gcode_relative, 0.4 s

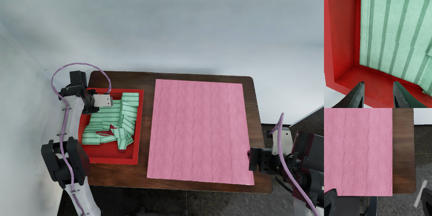R 267 -290 307, 46 1 -89, 2 -100 0, 90. L 500 366 105, 31 4 -95, -93 -21 -31, 30. Camera 101 24 951, 43 3 -90, 7 -100 0

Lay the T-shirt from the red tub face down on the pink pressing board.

T2 G91 G1 X19.9 Y6.2 Z-19.4 A0.7 B0.6 C-2.3 S29.8
